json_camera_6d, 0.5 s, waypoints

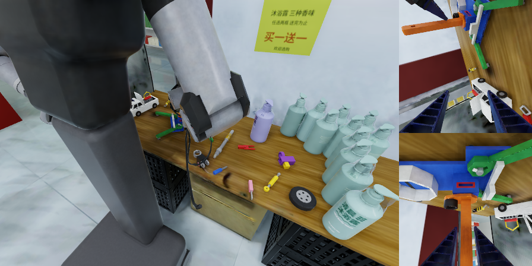R -88 -125 872, -15 9 98, -98 14 -16, 27. L -317 -123 798, 61 -8 79, -42 81 40, 59. Camera 585, 1 -77 -64
{"right": {"position": [-0.088, -0.125, 0.872], "rotation": [0.151, 0.986, -0.069, -0.978, 0.139, -0.158], "gripper": 0.027}, "left": {"position": [-0.317, -0.123, 0.798], "rotation": [0.675, 0.577, -0.460, -0.419, 0.813, 0.404], "gripper": 0.059}}

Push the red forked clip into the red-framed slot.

{"right": {"position": [-0.012, -0.079, 0.832], "rotation": [0.613, 0.693, -0.379, -0.790, 0.543, -0.284], "gripper": 0.027}, "left": {"position": [-0.317, -0.123, 0.797], "rotation": [0.675, 0.577, -0.460, -0.420, 0.813, 0.404], "gripper": 0.060}}
